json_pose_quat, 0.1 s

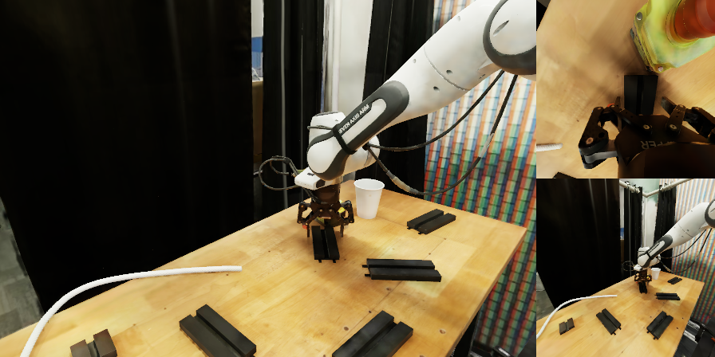R 659 -64 10, -2 0 -100, -62 -78 2, 85. Camera 87 492 482, 78 -51 -35, -56 -83 -4
{"arm": {"position": [0.659, -0.064, 0.010], "rotation": [0.005, 0.944, -0.331, -0.008], "gripper": 0.085}}

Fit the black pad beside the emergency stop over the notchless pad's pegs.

{"arm": {"position": [0.664, -0.063, 0.008], "rotation": [0.003, 0.945, -0.327, -0.001], "gripper": 0.045}}
